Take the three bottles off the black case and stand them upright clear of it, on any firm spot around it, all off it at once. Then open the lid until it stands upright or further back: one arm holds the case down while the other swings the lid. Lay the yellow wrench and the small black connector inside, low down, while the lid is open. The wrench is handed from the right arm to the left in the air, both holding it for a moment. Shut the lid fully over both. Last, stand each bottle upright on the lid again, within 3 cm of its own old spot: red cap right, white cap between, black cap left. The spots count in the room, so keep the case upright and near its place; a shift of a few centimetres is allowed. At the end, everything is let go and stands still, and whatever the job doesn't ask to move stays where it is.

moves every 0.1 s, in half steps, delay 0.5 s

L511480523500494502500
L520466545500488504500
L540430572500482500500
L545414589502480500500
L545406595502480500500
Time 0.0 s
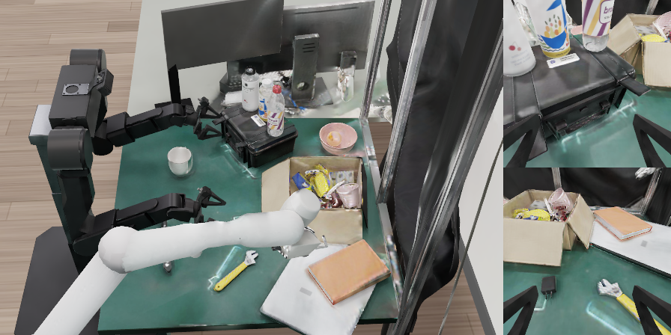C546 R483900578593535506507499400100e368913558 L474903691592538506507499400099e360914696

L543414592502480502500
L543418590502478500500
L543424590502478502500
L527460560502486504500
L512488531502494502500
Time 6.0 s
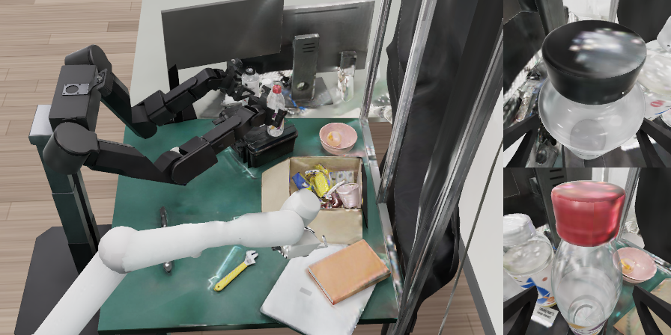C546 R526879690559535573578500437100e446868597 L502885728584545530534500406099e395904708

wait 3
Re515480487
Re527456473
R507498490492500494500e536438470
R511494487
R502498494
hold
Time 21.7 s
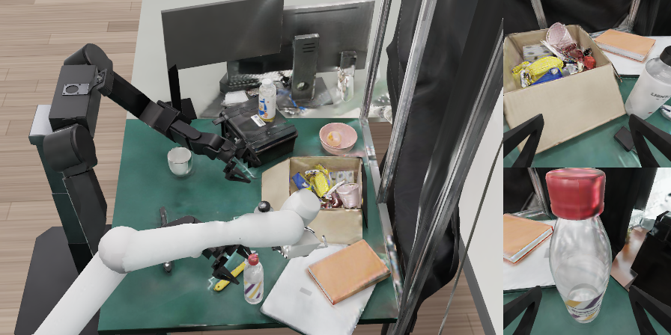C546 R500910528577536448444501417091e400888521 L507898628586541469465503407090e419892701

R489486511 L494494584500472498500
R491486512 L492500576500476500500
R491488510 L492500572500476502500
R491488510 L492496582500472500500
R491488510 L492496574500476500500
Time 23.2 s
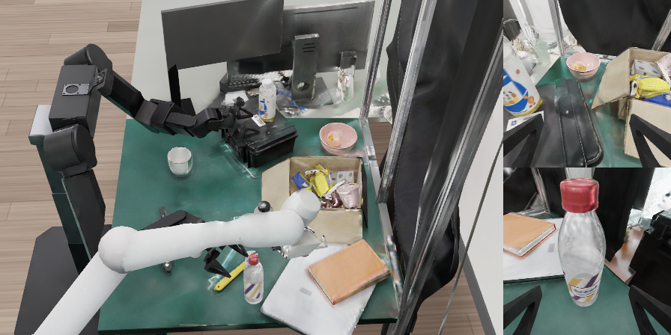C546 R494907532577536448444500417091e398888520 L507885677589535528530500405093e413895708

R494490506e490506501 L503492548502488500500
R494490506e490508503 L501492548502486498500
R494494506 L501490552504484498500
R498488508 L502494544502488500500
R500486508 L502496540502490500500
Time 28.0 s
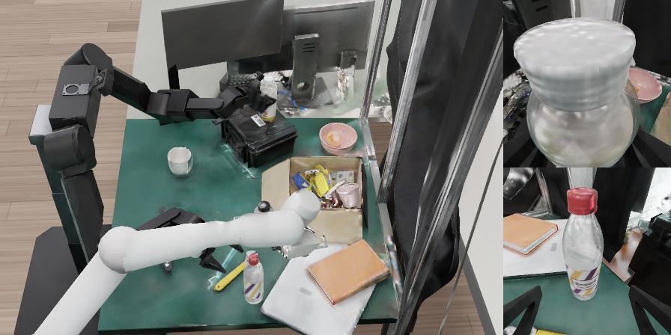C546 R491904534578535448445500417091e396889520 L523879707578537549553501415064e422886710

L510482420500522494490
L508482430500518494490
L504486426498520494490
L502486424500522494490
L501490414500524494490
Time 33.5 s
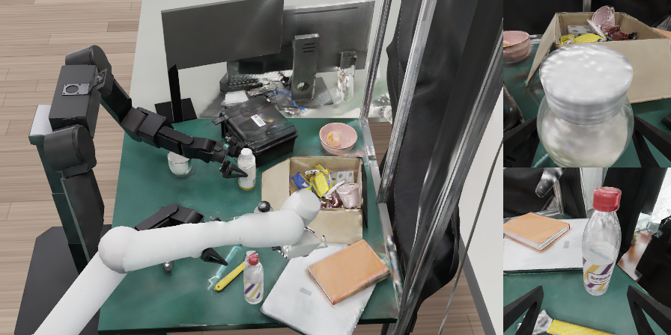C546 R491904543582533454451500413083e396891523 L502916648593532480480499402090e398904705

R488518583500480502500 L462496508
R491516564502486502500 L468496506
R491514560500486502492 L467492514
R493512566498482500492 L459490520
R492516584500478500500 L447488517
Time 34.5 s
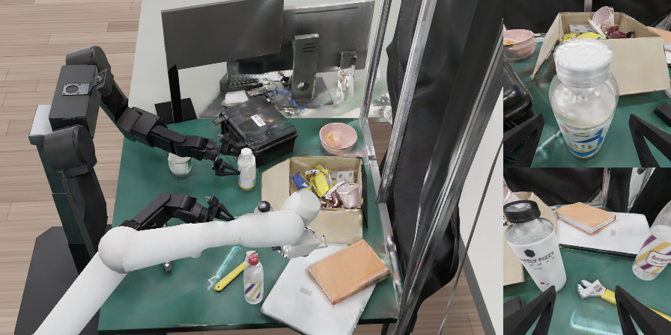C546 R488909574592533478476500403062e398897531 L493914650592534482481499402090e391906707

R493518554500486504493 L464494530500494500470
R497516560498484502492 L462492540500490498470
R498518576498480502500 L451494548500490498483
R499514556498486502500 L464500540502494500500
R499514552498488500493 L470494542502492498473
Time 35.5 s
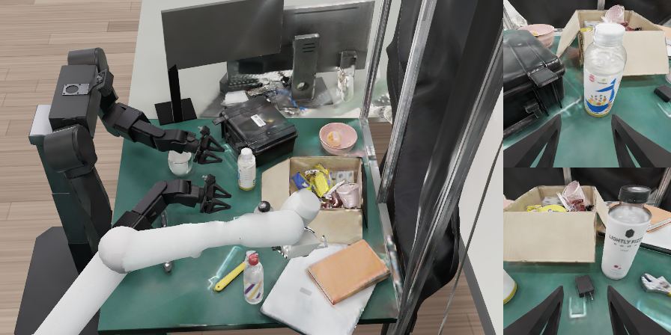C546 R486911603595531502502502400043e402901543 L477911661594533490489499401042e374907714

R496522580498480504500 L467496562502486496489
R497516556498486502500 L474500545502492498500
R501516552498486502500 L483498547502490498500
R501520560498482502500 L487496557502486498500
R500518578498480502500 L482502567502484500500
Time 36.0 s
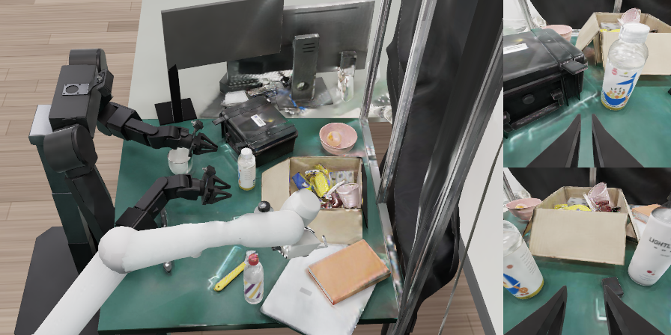C546 R486913619594530516516501401038e405902548 L470911670595531499499499400000e366907716

R497514556498486502500 L483502547502490500500
R499516552498486502500 L489500548502490498500
R499522560498484502500 L493498558500488496500
R500522574496482500500 L492504572502484498500
R499516558498486502500 L491506554504488500500
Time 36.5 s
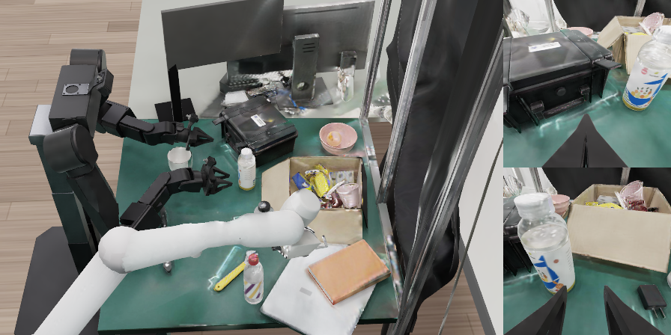C546 R485915635591530530531501405038e408903554 L467912682595530510510500401000e360906719

R499518552498486502500 L491508548502490502500
R501520558496482500500 L491508558502488500500
R501524566496482502500 L492508570504484500500
R501514554498486502500 L493512554504488502500e484496505
R502516542498490502500 L494514544502490502500e484498501
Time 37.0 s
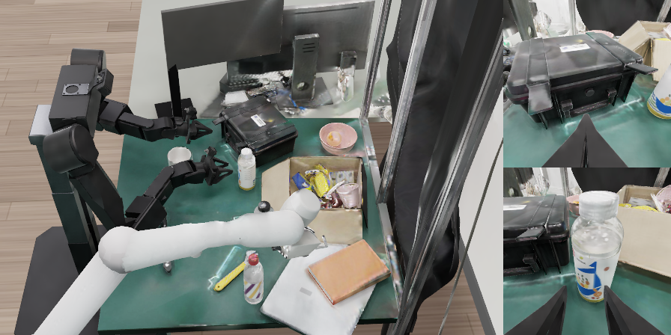C546 R484916650586529542543502410038e413902562 L466911693594527519520499402000e356905721

R502518534496490502500 L492514542502490502500
R500518534496490502500 L492514536500492502500
R500512532498492500500 L492512532500492502500
R501514524498494502500 L493512528502494502500
R501516518498494502500 L495512524
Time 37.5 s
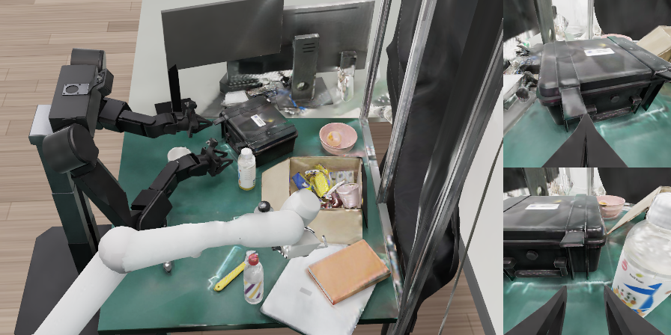C546 R484917663580528553555501416038e417901569 L465910703593525528529499404000e354904722

R501514516498494502500 L493512524502496504500
R503514514 L493512524502494504500
R501510516498496502500 L495510522502494502500
R499510520498494500500 L495510522
R499510512 L495508518
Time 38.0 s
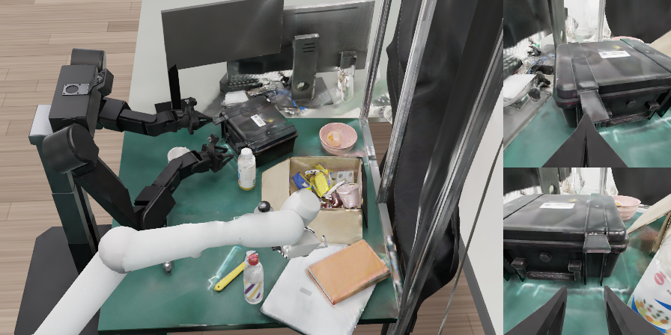C546 R484919670577528558560501420038e419900572 L465911708592524532534498406000e353904722

R502512504 L493508516
R502510500 L493508512
R502510500 L493508512
R500510500 L493508510
R500510500 L493508510
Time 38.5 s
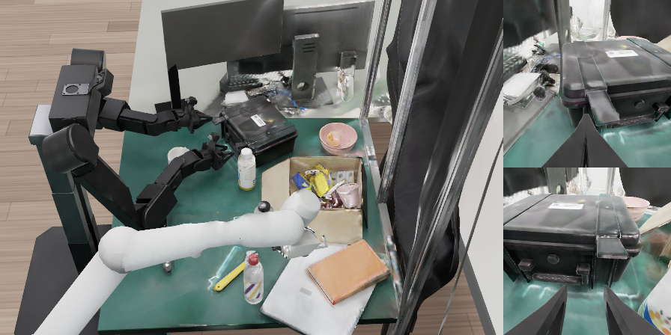C546 R484919673575528560563500422038e420899574 L465911711591524534536498407000e353904722

R500506500 L495506510
L500504508
L500502506
hold
hold
hold
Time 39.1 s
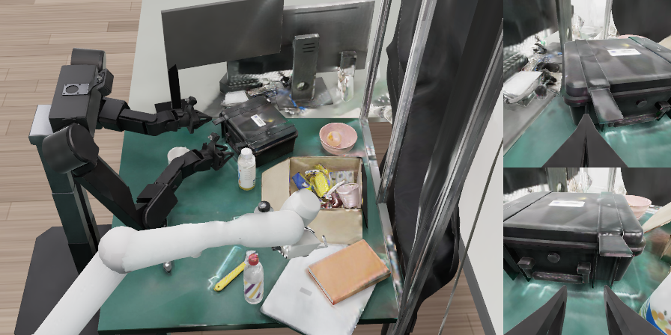C546 R484920673574529560563500422038e420899574 L464912712590525535536499407000e352903722

hold
R512512509 L516506507
R521524517 L531510514
R529532526 L541510520
R531530528 L551496519
R533526522 L535492512
R533520516 L520492505
R531514514 L512490501
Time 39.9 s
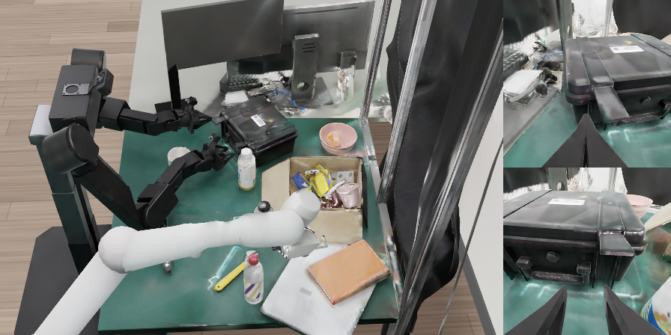C546 R485922674574529561563500423038e421899575 L465915713590527535536499407000e353903722

R529510514 L512488499
R521506511e517484519 L512486499
R516502505e515486511 L510488499
R510500503 L506492498
R502502502 L502496498
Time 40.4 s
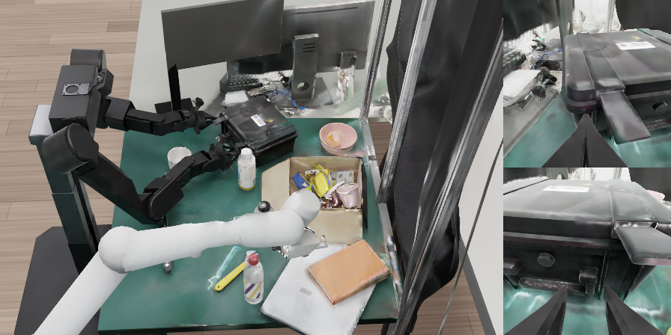C546 R491929681574529561564499423038e424896584 L470917715590527535537500407000e357903723

R498502506500498502472
R498500506500498502472
R500498504500500500484 L515490513
R502498500500502500489 L529484526
R504502500500502500489 L524484529
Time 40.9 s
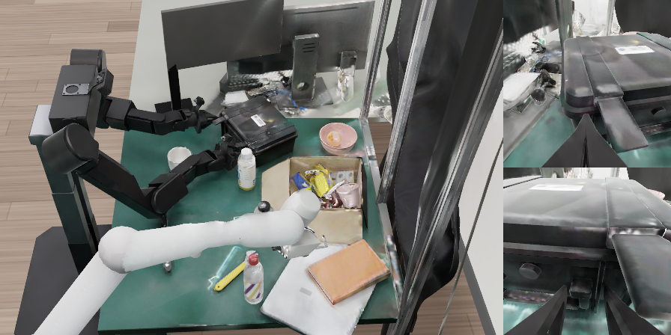C546 R495930682574530560563500422038e427894587 L471916715590526535537500407000e358903723

R502508500500502500489 L509490524
R502508496 L505476518
R500508496e508492498 L507458518
R500508496e510492497 L509438519502496496500
R500506498 L509426520504496494500
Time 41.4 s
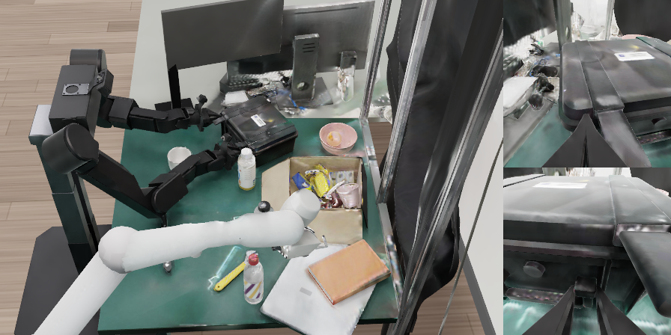C546 R494930683574530561563500423022e427893588 L474914717590526534536499407000e360903724

R500506496 L515410519504498492500
R500506496 L521402521505498490500
R500506496 L529400526505498490500
R500506494 L535406526502500492500
R500506494 L539412528504500492500e545484516
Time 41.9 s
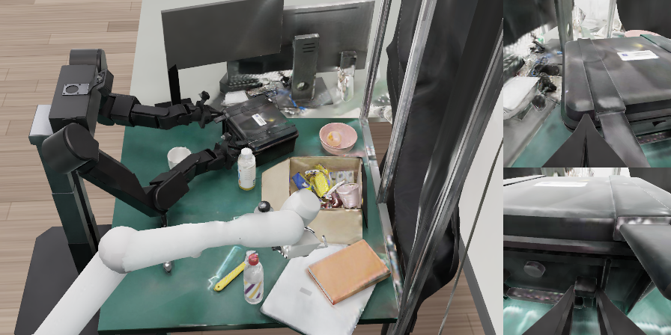C546 R494930684574529560563501422022e428892589 L475910718589531535537499407000e363901727

R500506494 L542424530504498494500e545484512
R500504494 L538446530
R500504494 L535464528
R500504496 L507468510
R500506496e508492496 L484462493
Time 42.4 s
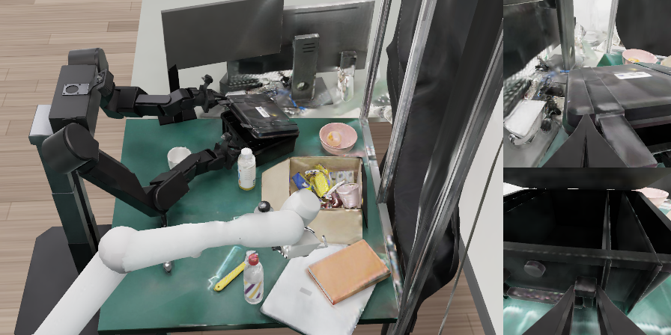C546 R494930684574529561563501423022e428892589 L481890722590527534536499407000e371897732

R498504496e510492497 L467494480
R498504496 L462526466500504496500
R500502496 L452568461
R500502496 L475588475498504508500
L505580488498504504500
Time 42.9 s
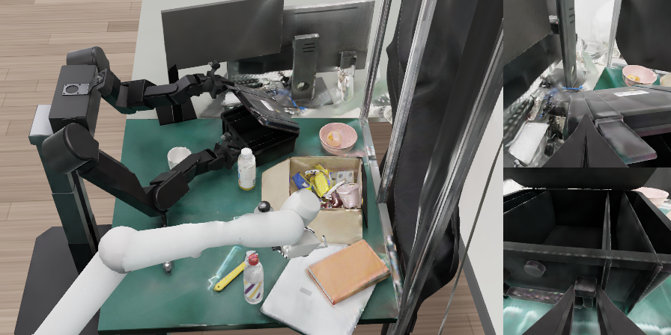C546 R494930684574529561563501423022e429892589 L486880726588528538539500408000e377895733

L533540512502498496500
L549516523504494492500
L563484521505494484500
L567470524505494482500
L551482519503494486500
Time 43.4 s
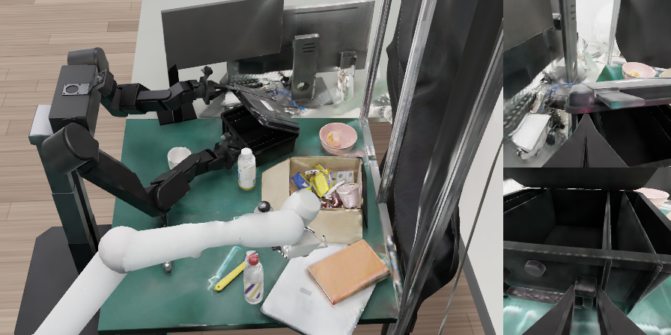C546 R494930684574529561564500423022e430891589 L482886722591521536537499407000e373897732

L553488515503490490500e552510467
L562490509502486492500
Re508492498 L560488505500488492500
Re510492499 L560490495500490494500
L565496485502488498500
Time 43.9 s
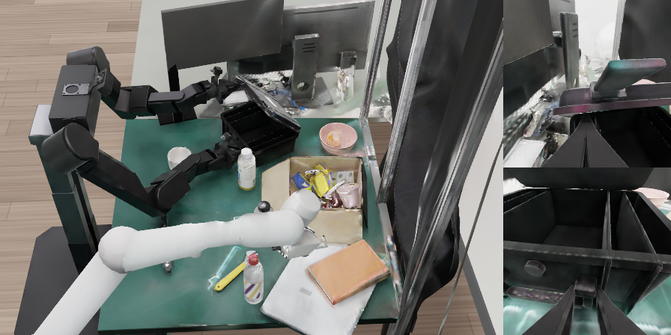C546 R494930684574529561564500423022e430891589 L494882728591507541541500409000e382898728

L561502475500492500500
L566504467498494502500
L566506471500492502500
L562506467498494502500
L562508469
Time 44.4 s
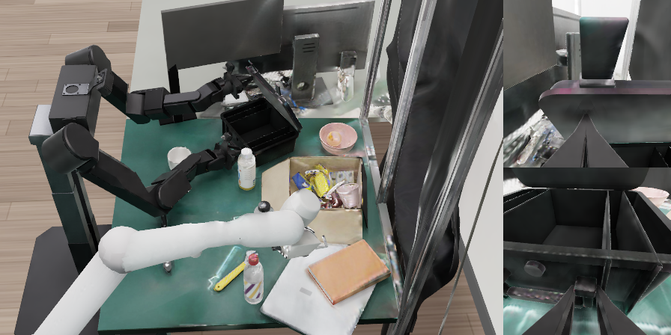C546 R494930684574529561563501423022e431890588 L506877732586499551551500414000e394897722

L565512477500498504500
L575514482500496506500
L577514476
L571518478498498504500
L563522483498498504500
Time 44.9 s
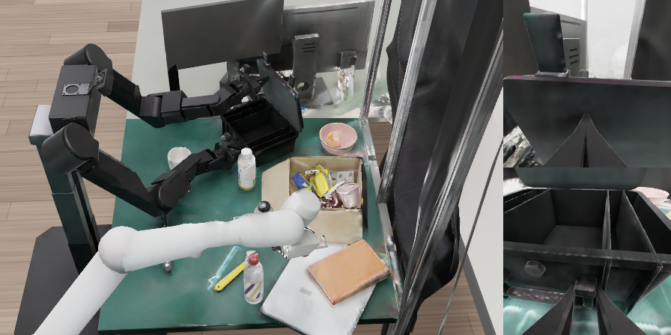C546 R494930684574529561563501423022e431890588 L521875728582498557557499418000e412893713

R500496500500500498518 L539524486496500506500
R500492498500500498518e510490497 L513522491496500506500
R500492500500500500514e512490497 L483514481498500504518
R499482514 L468510468498500504518
R481456513506496496500 L452500451500504500540
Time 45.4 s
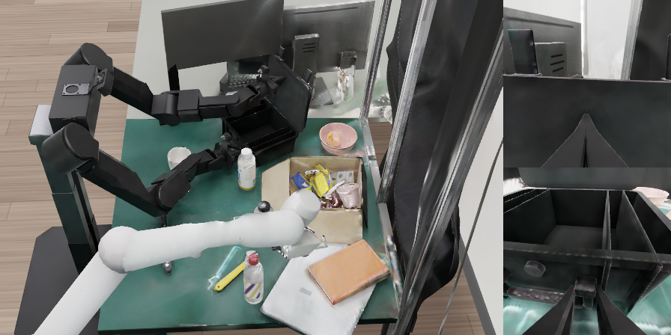C546 R494930684574529561563501423022e431890588 L538873726580496560560499420000e425885706

R464448504506494496500 L449502445500504500529
R462456504508494496500 L460502456502504498517
R464464506506494496500 L482504471
R459464516506494498500 L491508485
R463458516508494498500 L493514490
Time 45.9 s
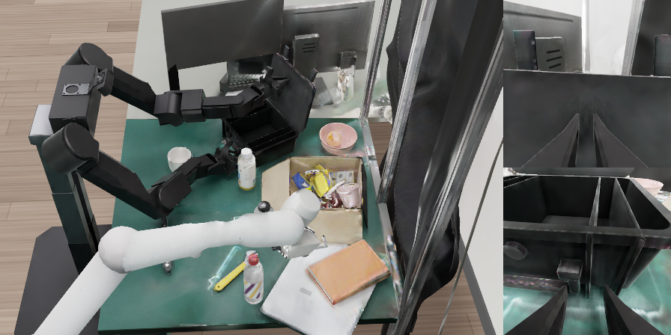C546 R495933679575533558561499421038e432890586 L538874724579500562562500421020e428883704

R471462515506494498500 L493516490
R473468515504496498500 L493516488
R475472515506496498500 L494514492
R475472519506494498500 L496506494
R475474515504496498500 L498500496
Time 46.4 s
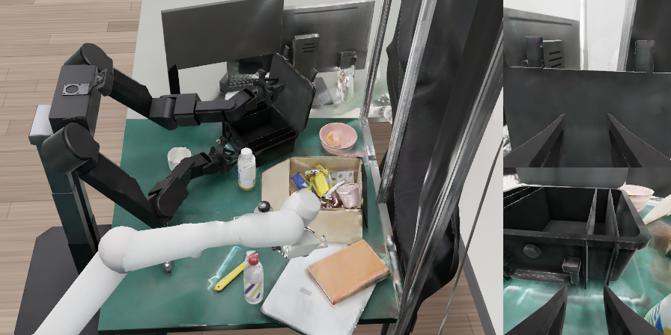C546 R490926674575532558562500421038e431891578 L533873719579499561561499421042e424888703

R477474513504496496500
R479476519506494498500 L500504498
R483482519506496498500 L500504498
R487484519506496498500 L500504498
R487486521
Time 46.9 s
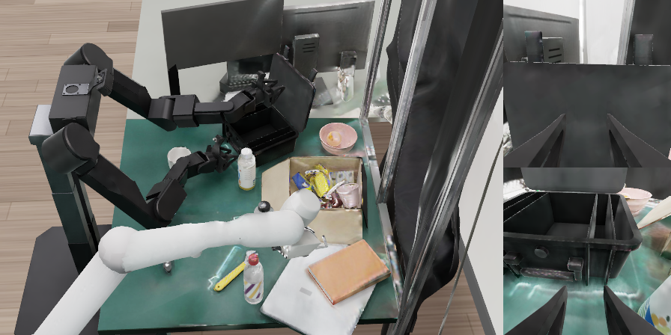C546 R487923672575532558562499421038e431891574 L532874718580499560560500420042e423889703

R489484519
R489486521
R489488519
R491492514
R493492512
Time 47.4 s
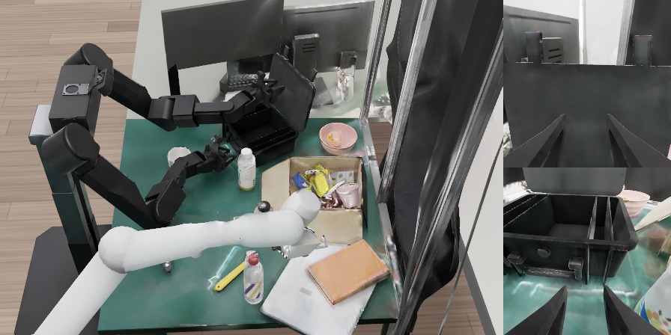C546 R486922672575531559562499422038e431891573 L531874718580499560560500420042e423889703

R495494510
R498496506
hold
hold
hold
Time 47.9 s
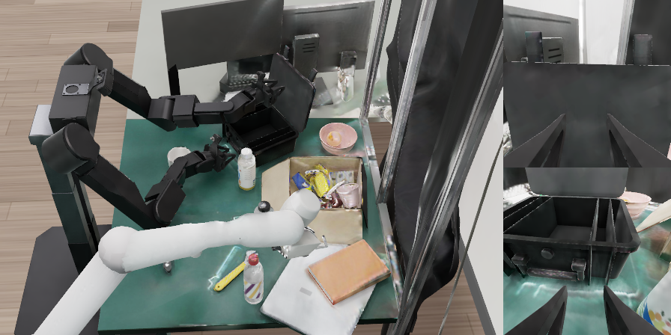C546 R485921673574530560563500422038e430891573 L531874718580499560560500420042e423889703

R495486476
R491470449
R495474446
R502480432
R495470434
R490456429
R499472444
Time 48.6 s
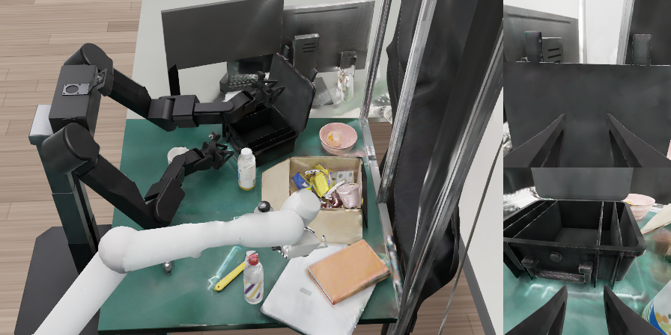C546 R482917673573529562565502424038e430891571 L531874718580500560560500420042e423889703

R501468446
R499462438
R498454430
R507468434498506498500
R505470452
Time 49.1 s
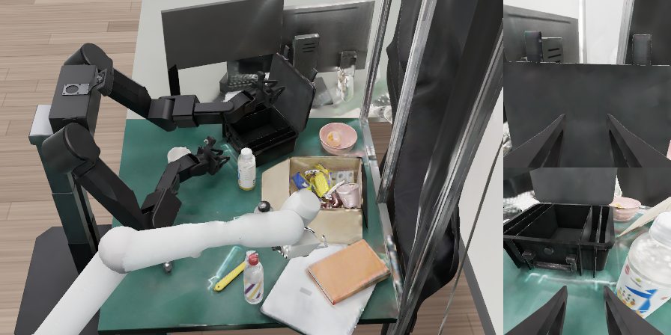C546 R480912658573530562564501423038e429888556 L531874718580500560560500420042e423889703

R500470462
R502470462
R510480456
R510482464
R507482472
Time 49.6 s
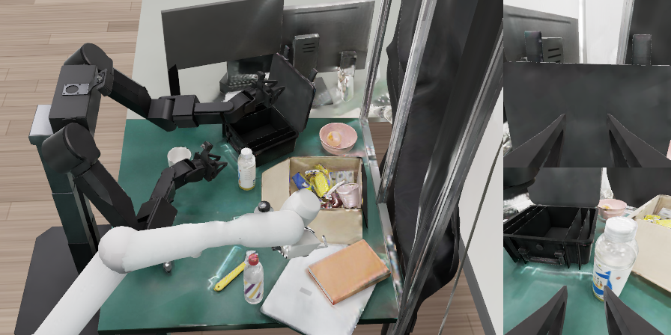C546 R478907647573531561564501423038e428885545 L531874718580500560560500420042e423889703

R507484474
R509486474
R509486472
R509486472
R511490477
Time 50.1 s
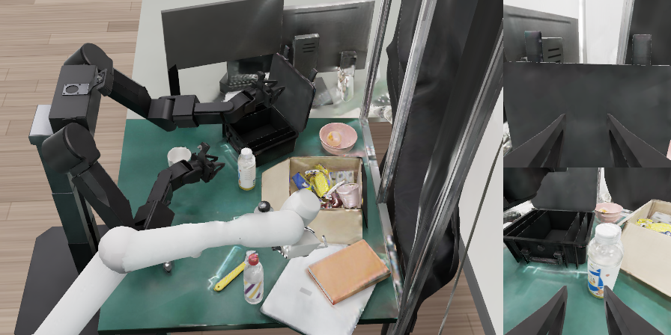C546 R476902642573530561564501423038e426883540 L531874718580500560560500420042e423889703

R513492483
R511494487
R511496487
R511496487
R511496487
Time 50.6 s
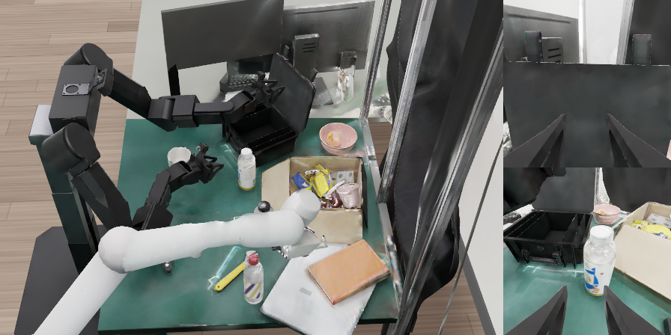C546 R476900639573530561564500423038e426882536 L531874718580500560560500420042e423889703

R509498490
R506498494
R504498498
R504498498
hold
hold
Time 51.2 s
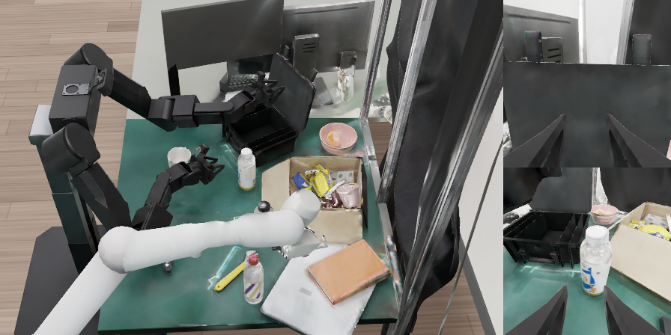C546 R477900637574530560563500423038e425881535 L531874718580500560560500420042e423889703

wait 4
R502502498e498500498
R511506491498500502500e494502494
R521514479494500506500e487504485
R534526460491502510500e477508479
R543540442489504513500e467512474
R546556426485506517500e458514470
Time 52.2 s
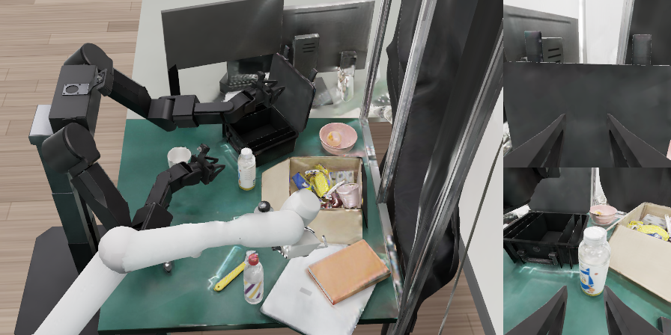C546 R477899637574530561563500423038e425881535 L531874718580500560560500420042e423889703

R551558411483506519500e456514470
R550558392483506519500e450514467
R547562372481510521500e446512463
R538566356479510525500e442510463
R526564349481508525500e442508465
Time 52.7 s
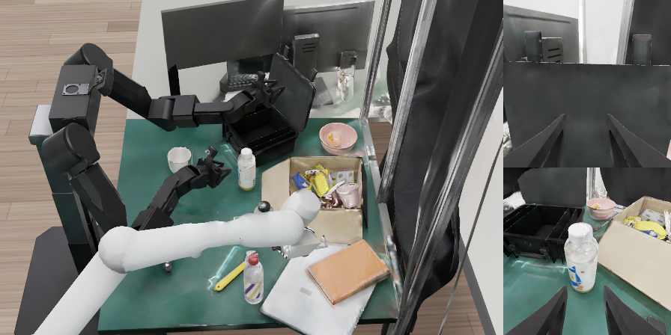C546 R485902629570539560566499425038e420882530 L531874718580500560560500420042e423889703

R517560339483510525500e440508467
R501560332481508525500e440506467
R489556333483508525500e441504471
R478550339485508523500e443502473
R468544350487508521500e447500477
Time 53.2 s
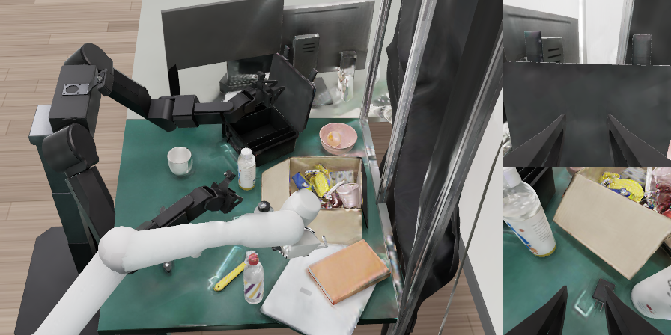C546 R494913601561560552566498425038e409883522 L531874718580500560560500420042e423889703

R461540364487506521500e453500479
R458534384489504519500e459500484
R465526406493506514500e467500488
R468522430495504512500e472500491
R474522457497502510500e482500495
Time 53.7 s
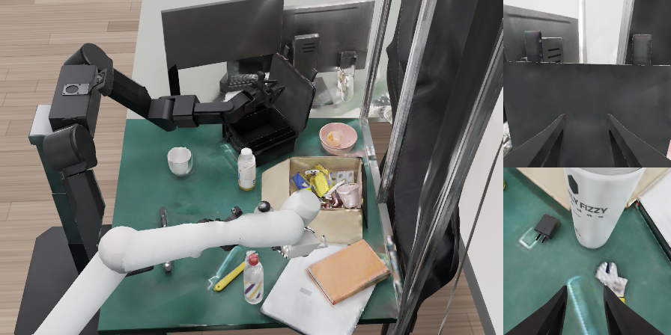C546 R491922563549577540565498424038e396884515 L531874718580500560560500420042e423889703

R485518483e490502499
R488518495
R488516499
R488518499
R488516499
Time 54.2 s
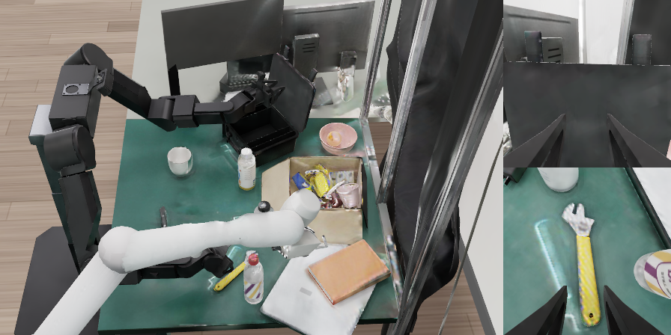C546 R485925542542584534565498424038e389883511 L531874718580500560560500420042e423889703

R488516499
R492514500
R496508500
hold
hold
hold
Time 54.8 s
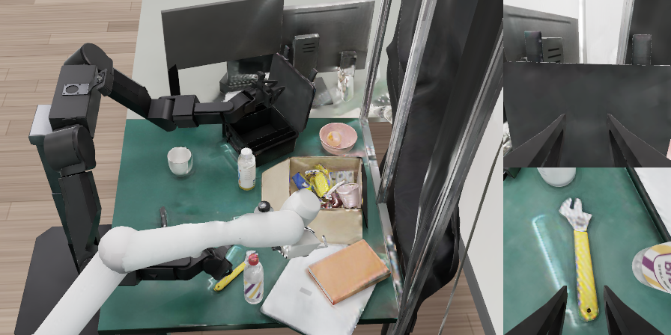C546 R484926542541585534564499423038e389883511 L531874718580500560560500420042e423889703

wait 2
R506514506500500500523 L496500494498504500500
R513528511500500500523 L491500487494506502500
R519540519500498500513 L485498479492510502500
R522544529 L481492475492512502500
R525536527 L477488473492514502500
R523534521 L477486477492514500500
